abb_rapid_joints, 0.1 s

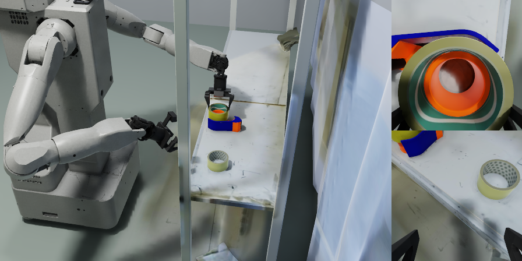R joints 0 -62 27 124 -53 -35 -2, 483 -182 131, 60 51 -62, 65 -76 0, 89. L joints 40 40 -48 -87 -13 35 78, 612 156 76, 2 -35 -94, -100 -7 0, 89. Torso joints -625. Base. Camera 841 -1699 1372, -14 78 -61, 98 18 0
T_ROB_R: MoveAbsJ [0.1,-61.7,26.6,124.4,-53.0,-34.9,-2.0], vmax, fine, tool0;
T_ROB_R: g_MoveTo 88.8;
T_ROB_L: MoveAbsJ [39.5,39.8,-47.7,-87.5,-13.5,35.1,77.8], vmax, fine, tool0;
T_ROB_L: g_MoveTo 88.5;
Set_torso [-625.0];
Set_base [0.0,0.0,0.0];

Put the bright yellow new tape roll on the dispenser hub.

T_ROB_R: g_MoveTo 90.0;
T_ROB_L: MoveAbsJ [39.1,39.4,-47.8,-86.4,-13.6,34.5,76.9], vmax, fine, tool0;
T_ROB_L: g_MoveTo 48.1;
